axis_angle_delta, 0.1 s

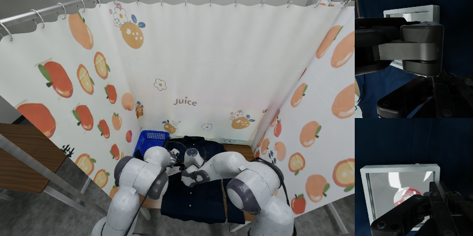R 431 -20 31, 0 0 -100, -1 100 0, 7. L 488 -2 28, -1 -67 -75, 1 75 -67, 0. Camera -50 42 1152, 70 3 -71, 4 -100 -1

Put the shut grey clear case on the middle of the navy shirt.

right position: -0.1 -0.5 0.1; rotation: 0.90 0.06 -0.44 1.2; gripper: 0.0
left position: 0.1 -0.7 -0.2; rotation: 0.89 -0.16 0.43 0.8; gripper: 0.0
